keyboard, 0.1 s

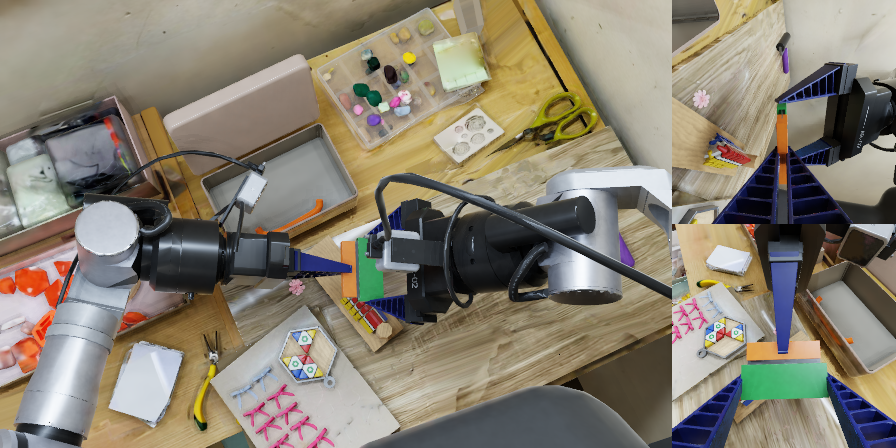R 44 857 139, -73 69 -1, -2 0 100, 80. L 9 852 139, 97 26 2, 26 -97 1, 9. Camera 957, 0 97 22, 100 0 0

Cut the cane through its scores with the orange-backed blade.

R> x14 L> a7 r2 x9
